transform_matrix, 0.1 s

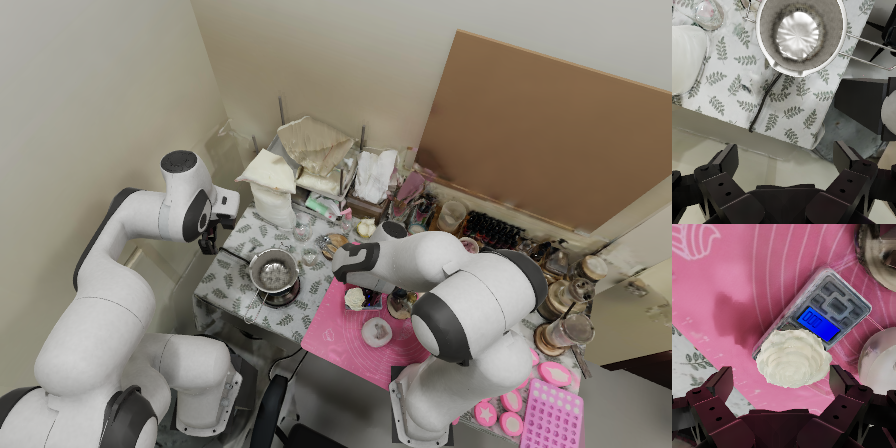R 265 -107 54, -23 24 -94, -75 -66 1, 85. L 327 281 291, -2 2 -100, -100 -2 2, 85. Camera -113 -44 1244, 46 1 -89, 5 -100 2
right matrix: 0.621 -0.751 -0.225 0.265 -0.710 -0.661 0.245 -0.107 -0.333 0.008 -0.943 0.054; gripper: 0.085
left matrix: 0.017 -1.000 -0.019 0.327 -1.000 -0.017 0.020 0.281 -0.020 0.019 -1.000 0.291; gripper: 0.085

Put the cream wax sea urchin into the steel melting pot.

right matrix: 0.581 -0.785 -0.217 0.260 -0.737 -0.620 0.268 -0.120 -0.345 0.005 -0.939 0.093
left matrix: 0.086 -0.996 -0.005 0.320 -0.996 -0.087 0.014 0.239 -0.015 0.003 -1.000 0.275
